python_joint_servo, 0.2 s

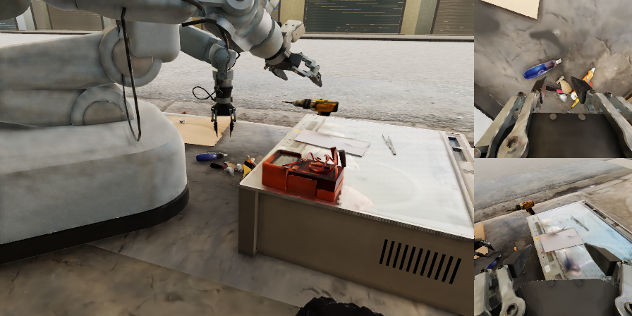R joints -123 68 69 135 29 -28 -28, 298 -323 372, 78 24 -59, 28 -96 -2, 101. L joints 32 -50 48 -104 -141 -39 -71, 273 111 106, -1 0 -100, 90 -44 -1, 48. Camera -196 -961 512, 40 82 -40, 90 -44 0
right.servo_j([-2.149, 1.180, 1.212, 2.364, 0.505, -0.480, -0.497])
right.gripper.move(0.101)
left.servo_j([0.553, -0.877, 0.835, -1.811, -2.466, -0.688, -1.232])
left.gripper.move(0.048)

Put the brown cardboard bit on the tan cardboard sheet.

left.servo_j([0.565, -1.055, 0.844, -1.703, -2.384, -0.753, -1.272])
